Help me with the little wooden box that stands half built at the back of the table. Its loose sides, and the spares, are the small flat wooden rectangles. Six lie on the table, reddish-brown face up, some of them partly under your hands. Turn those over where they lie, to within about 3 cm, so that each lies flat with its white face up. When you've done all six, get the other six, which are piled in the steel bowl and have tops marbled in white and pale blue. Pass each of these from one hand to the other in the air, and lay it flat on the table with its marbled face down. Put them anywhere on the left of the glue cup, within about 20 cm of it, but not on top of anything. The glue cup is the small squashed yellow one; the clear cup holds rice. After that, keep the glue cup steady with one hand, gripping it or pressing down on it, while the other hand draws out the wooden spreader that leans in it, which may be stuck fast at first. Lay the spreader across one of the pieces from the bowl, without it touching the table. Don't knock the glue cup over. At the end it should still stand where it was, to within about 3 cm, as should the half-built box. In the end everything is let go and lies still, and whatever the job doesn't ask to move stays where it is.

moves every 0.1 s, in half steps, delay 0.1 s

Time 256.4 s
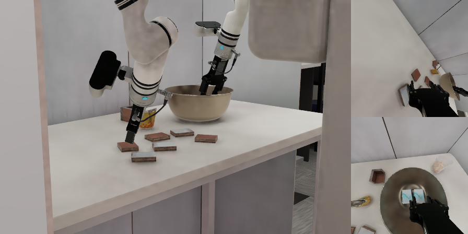C512 R524566632473591531576500565046e594466606 L475570527481568571541440568061e465468462

L493504528482550555500
L491510524480546551500
L493510522484542546500
L495512516486538540500
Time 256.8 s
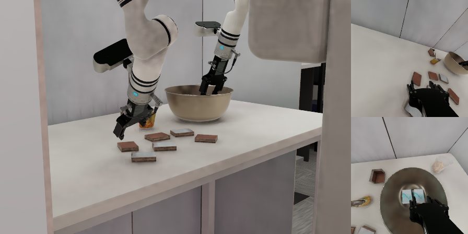C512 R524566632473591531576500565046e594466606 L473571531479570568580473553061e465467474

L497514513485534534500
L500512510488528528500
L499508507493522522500
L500506503496514515500
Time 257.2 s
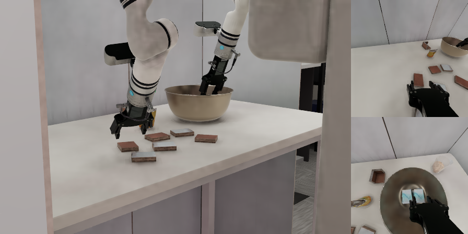C512 R524566632473591531576500565046e594466606 L472573532478571567593494537061e467467481

L500504503498508509500
hold
hold
hold
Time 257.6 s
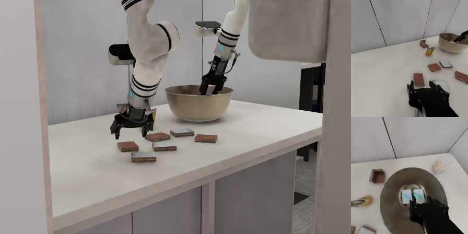C512 R524566632473591531576500565046e594466606 L472574533478571567595500532061e468468483

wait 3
L497504508
L495510516
L495522522498500499500
L495532522
L498532516
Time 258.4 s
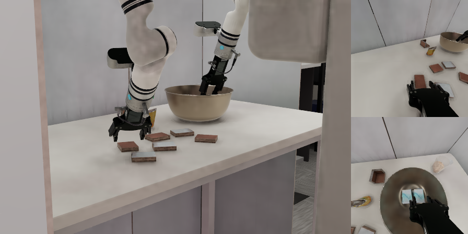C512 R524566632473591531576500565046e594466606 L471577536477571567595500532061e469470485

L502532507
L504524501
L506514499
L503506500498500499494
